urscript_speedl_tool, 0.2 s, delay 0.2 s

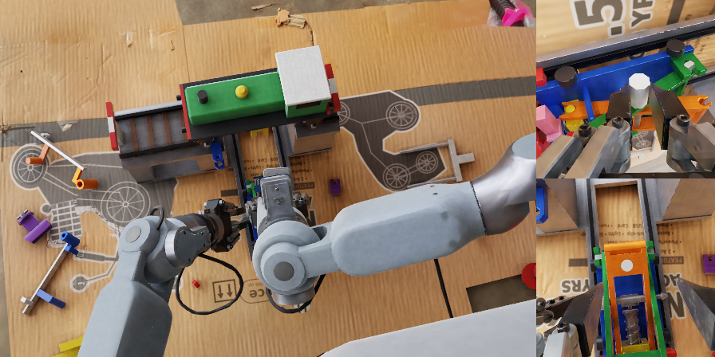R 14 1076 269, -4 87 49, 99 -3 13, 60. L -41 1142 248, 43 83 35, -17 -30 94, 15. Camera 1206, 0 96 27, 100 0 0

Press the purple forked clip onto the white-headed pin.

speedl(in_tool([-0.045, 0.112, 0.069, 0.04, 0.29, 0.11]), a=5) # right
rq_move(100) # right
speedl(in_tool([0.000, 0.000, 0.000, 0.00, 0.00, 0.00]), a=5) # left
rq_move(255) # left
